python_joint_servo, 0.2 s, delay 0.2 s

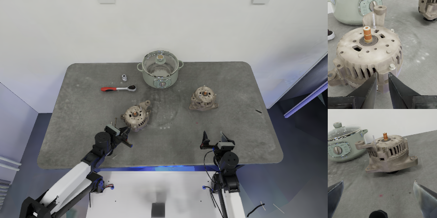R joints 5 0 6 -14 -3 14, 233 -275 155, 98 13 -17, 8 -97 -25, 88. L joints -26 45 16 7 6 6, 264 158 135, 77 -49 -40, -54 -84 -2, 14. Camera -107 -16 979, 50 -1 -86, 0 -100 1
right.servo_j([0.087, 0.006, 0.107, -0.236, -0.049, 0.237])
right.gripper.move(0.088)
left.servo_j([-0.448, 0.789, 0.271, 0.127, 0.104, 0.098])
left.gripper.move(0.014)

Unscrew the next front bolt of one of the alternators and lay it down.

left.servo_j([-0.475, 0.805, 0.284, 0.159, 0.096, 0.074])
left.gripper.move(0.016)
